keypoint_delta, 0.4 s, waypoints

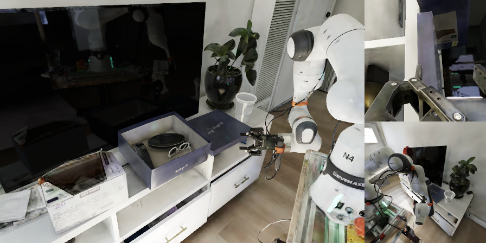R 312 675 927, -98 11 15, -8 -99 14, 69. Camera 918, 2 53 85, 100 -5 0

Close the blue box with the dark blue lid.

R514549508492481514507469488
